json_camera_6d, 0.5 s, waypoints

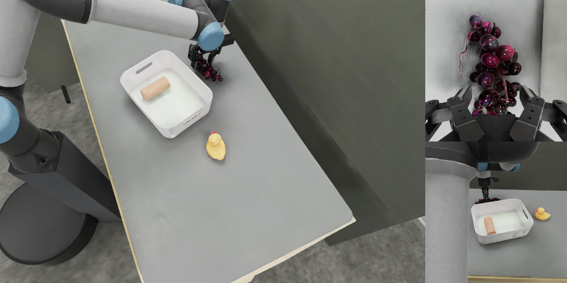R -40 -297 1075, -23 58 78, -78 37 -50, 67. Camera 858, 0 -45 -89
{"arm": {"position": [-0.040, -0.297, 1.075], "rotation": [0.582, 0.727, -0.365, -0.780, 0.372, -0.503], "gripper": 0.067}}

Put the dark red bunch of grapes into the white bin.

{"arm": {"position": [-0.045, -0.296, 1.076], "rotation": [0.551, 0.748, -0.371, -0.835, 0.491, -0.249], "gripper": 0.067}}
